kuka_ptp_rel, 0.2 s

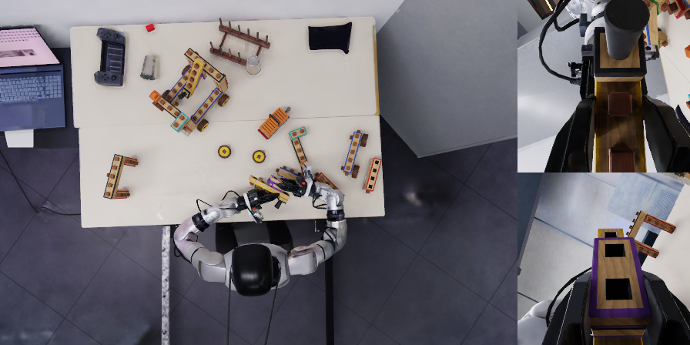R joints -22 -44 1 7 93 62 53, 257 -97 173, 27 93 24, 43 11 -90, 31. L joints -38 42 -47 -22 67 -21 0, 223 -83 159, 21 -98 -4, 42 13 -90, 31. Camera 240 -24 1505, 5 -1 -100, -9 -100 0

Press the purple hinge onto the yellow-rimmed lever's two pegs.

R: PTP_REL {A1 0.52, A2 -0.03, A3 -0.17, A4 -0.59, A5 0.36, A6 -0.40, A7 -0.31}
R: GRIP(0.0)
L: PTP_REL {A1 0.27, A2 0.20, A3 0.15, A4 -0.10, A5 0.20, A6 -0.21, A7 0.17}
L: GRIP(0.0)
